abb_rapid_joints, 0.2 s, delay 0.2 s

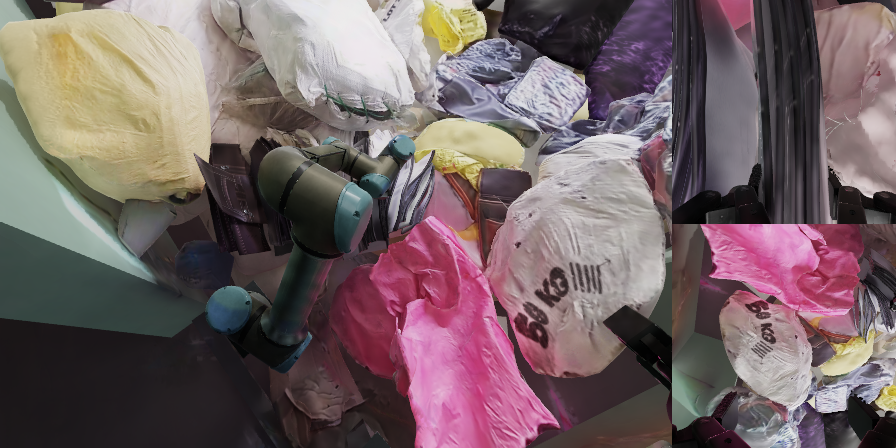R joints -42 -79 -42 -129 68 46, 374 -203 837, 48 0 -88, 1 100 1, 88. L joints -74 -127 -103 -51 106 -37, 550 374 51, -27 21 -94, -74 58 34, 49. Camera 123 22 1247, 22 25 -94, 75 -66 0
T_ROB_R: MoveAbsJ [-41.7,-79.2,-42.2,-128.9,68.4,46.1], vmax, fine, tool0;
T_ROB_R: g_MoveTo 87.5;
T_ROB_L: MoveAbsJ [-73.7,-127.5,-102.9,-51.4,105.7,-36.5], vmax, fine, tool0;
T_ROB_L: g_MoveTo 48.9;

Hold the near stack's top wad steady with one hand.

T_ROB_L: MoveAbsJ [-73.6,-127.6,-102.6,-51.8,105.8,-36.4], vmax, fine, tool0;
T_ROB_L: g_MoveTo 3.6;
